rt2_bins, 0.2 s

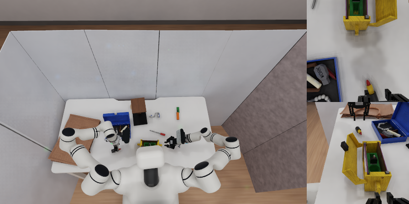R 275 -116 80, 4 71 -70, 100 -6 0, 18. L 256 228 96, 0 0 -100, -100 4 0, 38. Camera -106 12 1395, 49 -3 -87, -3 -100 2

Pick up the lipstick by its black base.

0 128 128 128 128 128 128 181 128 134 126 128 128 139 100
